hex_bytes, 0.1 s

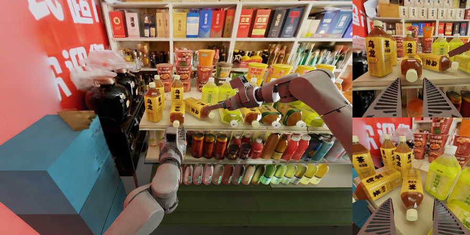R 195 344 666, -51 55 66, 80 0 61, 100. L -2 403 546, 8 12 99, 100 0 -8, 55. Base. Camera 446, 0 53 85, 100 0 0

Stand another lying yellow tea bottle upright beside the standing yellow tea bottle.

8008008008008008002867FD7FC83E80D807803879800800800
